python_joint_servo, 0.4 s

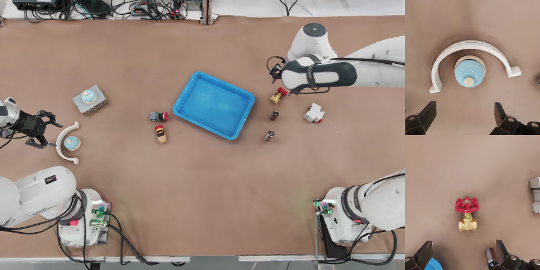R joints 27 12 -4 -131 0 143 69, 489 -314 114, 0 0 -100, -70 -71 1, 84. L joints 26 -11 8 -160 -23 131 -30, 275 638 109, -5 -42 -91, 99 -12 0, 76. Camera -70 35 1045, 35 0 -94, 0 -100 0
right.servo_j([0.475, 0.202, -0.076, -2.279, 0.000, 2.495, 1.209])
right.gripper.move(0.084)
left.servo_j([0.451, -0.189, 0.139, -2.787, -0.409, 2.284, -0.530])
left.gripper.move(0.076)

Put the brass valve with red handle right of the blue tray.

finish()
